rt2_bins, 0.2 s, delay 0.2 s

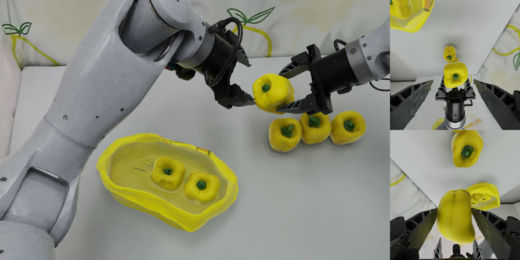R 465 -138 182, 0 75 -66, -100 1 1, 61. L 460 -74 244, 0 -65 -76, 100 -2 1, 81. Camera 86 51 833, 43 -2 -90, -5 -100 0

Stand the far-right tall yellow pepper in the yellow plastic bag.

0 129 128 129 128 128 128 126 128 128 128 128 128 128 2
